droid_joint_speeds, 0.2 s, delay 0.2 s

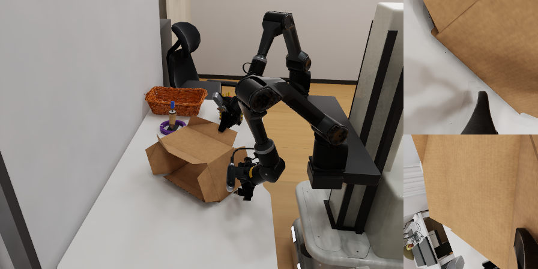R joints 51 123 -59 -2 -23 86, 316 88 163, 47 62 -63, -38 -50 -78, 3. L joints 24 140 -25 58 -56 -36, 252 253 43, 43 -55 -72, 1 -79 61, 61. Camera 276 1183 758, 9 -87 -49, -99 -11 0

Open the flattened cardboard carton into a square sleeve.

[0.00, -0.05, -0.02, 0.00, 0.07, 0.00, 1.00, -0.13, -0.03, -0.04, -0.07, 0.01, -0.11, 0.38]
